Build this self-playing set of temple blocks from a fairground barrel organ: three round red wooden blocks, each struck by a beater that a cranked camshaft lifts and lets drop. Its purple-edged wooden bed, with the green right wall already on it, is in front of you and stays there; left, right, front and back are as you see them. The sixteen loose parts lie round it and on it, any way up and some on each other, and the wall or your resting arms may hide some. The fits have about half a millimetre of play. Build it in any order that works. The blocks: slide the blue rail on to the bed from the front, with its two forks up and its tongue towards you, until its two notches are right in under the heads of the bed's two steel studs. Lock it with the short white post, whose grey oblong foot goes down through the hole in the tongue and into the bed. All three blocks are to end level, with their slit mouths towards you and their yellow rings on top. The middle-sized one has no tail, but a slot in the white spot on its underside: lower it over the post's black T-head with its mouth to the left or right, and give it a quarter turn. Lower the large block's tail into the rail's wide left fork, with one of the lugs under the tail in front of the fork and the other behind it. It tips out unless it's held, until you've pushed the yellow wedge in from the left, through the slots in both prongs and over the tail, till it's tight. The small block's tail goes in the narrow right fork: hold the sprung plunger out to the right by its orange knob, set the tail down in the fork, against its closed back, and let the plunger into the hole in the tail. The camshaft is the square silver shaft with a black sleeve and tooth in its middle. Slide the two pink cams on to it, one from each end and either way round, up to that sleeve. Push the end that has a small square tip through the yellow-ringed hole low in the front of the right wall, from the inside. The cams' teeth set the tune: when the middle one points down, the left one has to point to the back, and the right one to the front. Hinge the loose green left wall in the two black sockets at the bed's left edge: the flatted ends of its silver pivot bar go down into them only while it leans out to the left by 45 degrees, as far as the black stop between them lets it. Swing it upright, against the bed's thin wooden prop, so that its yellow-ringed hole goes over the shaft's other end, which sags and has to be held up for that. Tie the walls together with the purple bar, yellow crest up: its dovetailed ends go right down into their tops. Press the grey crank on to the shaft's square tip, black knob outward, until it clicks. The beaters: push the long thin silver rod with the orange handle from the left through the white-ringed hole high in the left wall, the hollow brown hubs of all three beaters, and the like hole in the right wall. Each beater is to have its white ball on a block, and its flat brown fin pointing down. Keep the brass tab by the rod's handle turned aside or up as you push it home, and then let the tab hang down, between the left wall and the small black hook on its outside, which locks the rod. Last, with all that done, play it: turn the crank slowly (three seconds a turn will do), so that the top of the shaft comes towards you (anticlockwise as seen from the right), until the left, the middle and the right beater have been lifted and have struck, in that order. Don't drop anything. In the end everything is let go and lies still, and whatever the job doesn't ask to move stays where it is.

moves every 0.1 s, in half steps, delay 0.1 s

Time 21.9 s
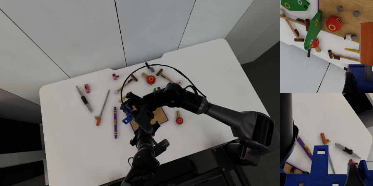C573 R487651275425566492438436546046 L507675266500582557424537447025

L503496503
L501496503
L501496503
L501496503
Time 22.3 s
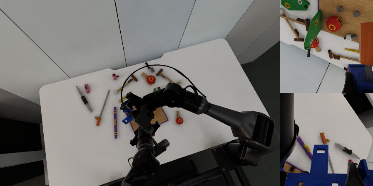C573 R487651275425566491438436545046 L507674266500582557424537447025

L501496503
hold
hold
hold
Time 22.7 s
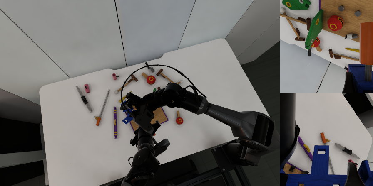C573 R487651275425566491438436544046 L507674267500582558424538447025

hold
R510492501
R520484503
R536476506498502499500
R547476512495504496500
R549492531485516493500
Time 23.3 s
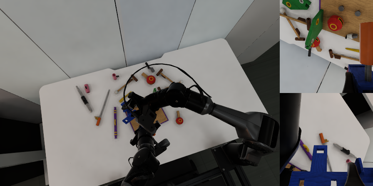C573 R490647274425565492438435544046 L507674267500582558424538447025

R548508544478524490500
R545524553470532490500
R545530555468536489500
R543530553467538491500 L505508504496492494490
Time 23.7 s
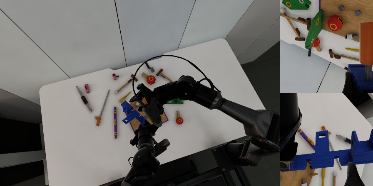C573 R497646282426567494443442558046 L507674267500582558424538447025

R546528552467538491500 L512518508491486489490
R546526550467538491500 L521530513485476482490
R546526550467538491500 L524538517481470476490
R547526548465538492500 L528542518479464474490
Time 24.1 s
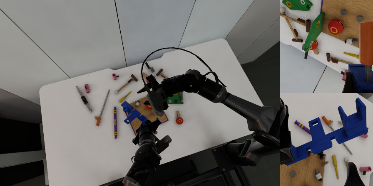C573 R504650290429570499455456577046 L509677268501585553431539439025

R550528546465538492500 L528544518477462473490
R550530545467538493500 L528546518477462473490
R551534543467538493500 L528548516477460475490
R550542540466538495500 L526548515477460475490
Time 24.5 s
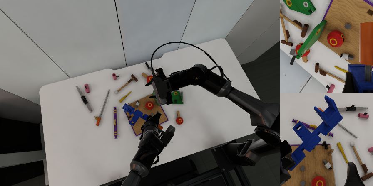C573 R512654298431573501472471592046 L514684272504590544451540422025

R550550540466538495500 L526548515477460475490
R550562538468538495500 L525548515478460478490
R548568538470540496500 L527548513478460478490
R535550529479528499500 L516534508484472484490
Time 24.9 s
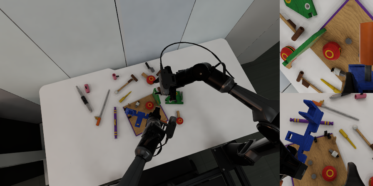C573 R520661304434575502490489599046 L519693275507594534474535410025

R535552527479528499500 L516534508484472484490
R540560526477532499500 L520536511482468483490
R535554522482526498500 L516530508486474487490
R539558522480530495500 L516534508484472486490
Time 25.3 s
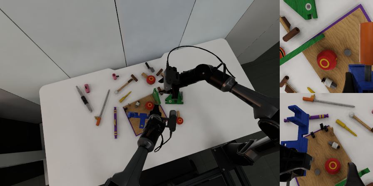C573 R526669308435576504506501600046 L522699277511595528492529405025

R545564524479532495500 L518538508481468483490
R538556519480526495500 L515530507484474486490
R544560519479530495500 L516534508484472486490
R549568517476532496500 L518540508482468485490
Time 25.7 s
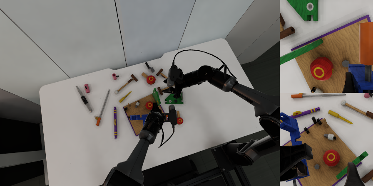C573 R532675311437577506521509597046 L525704279515596522508521403025

R540562512480528495500 L515532505485474489490
R543560510480526495500 L513532505483474488490
R542558508480526495500 L515530507485474489490
R544558507480526495500 L515530507485474489490
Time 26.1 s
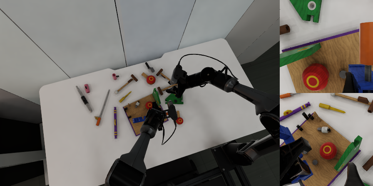C573 R539682313439579508535518592046 L528710281518597517523513404025

R532548505485520495500 L508522501488480492490
R528542503487516495500 L507518498490484492490
R525540500489516496500 L506516500490486492490
R528540499489516496500 L508514503490486492490
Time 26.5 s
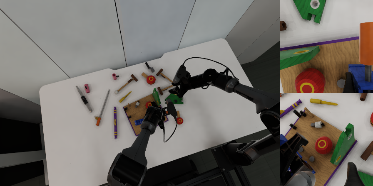C573 R543687313440580509544524586046 L529714282521597514534506406025

R525538500489514494500 L506512502491486495490
R522534499489512494500 L505512498493488496490
R522532499491510495500 L506510496493490496490
R522534499491510495500 L505510498493490496490
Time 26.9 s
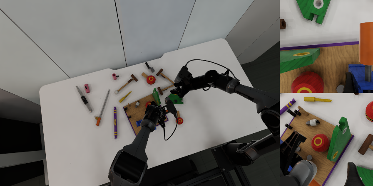C573 R546690314442581510550526582046 L530716283523597512540502408025

R522534499491508497500 L504510499493490496490
R518530498491508497500 L504508499495492496490
R514526496493506496500 L503504497494494498490
R510522497495502496500
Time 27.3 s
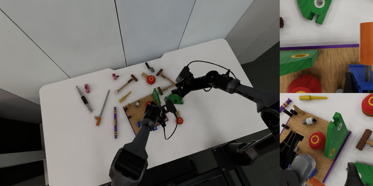C573 R548692314443581510554528580046 L531718283524596511543499410025

R508520496
R508520496 L500500494
R508520496 L498500493
R508516496 L499500496
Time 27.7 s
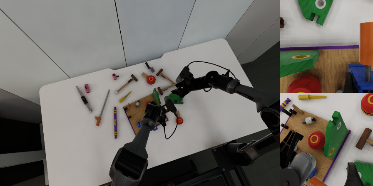C573 R549693314443582510554529579046 L531718283524596511544499410025

R505510498
R503504499
hold
hold
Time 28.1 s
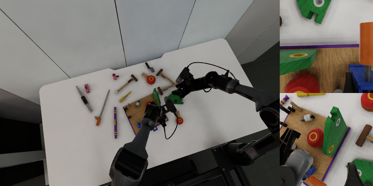C573 R549694313444582509555529578046 L531718283524596510545498411025

hold
L499506502
L499512502
L499516502
L500516506
L501516509504500499490
L501514511507500498490
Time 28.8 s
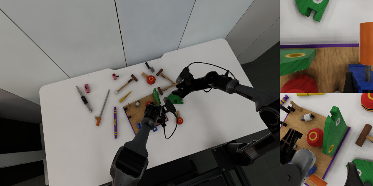C573 R549694313444582509555529578046 L531720282524597508545496411025

L501510509506502500490
L499508504
L498506499
L498504499
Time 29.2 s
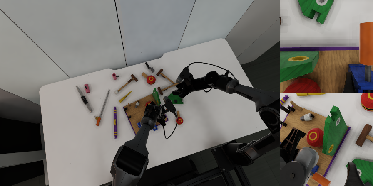C573 R549694313444582509555529578046 L531722284525596510546498411025

hold
hold
L498504499
hold
hold
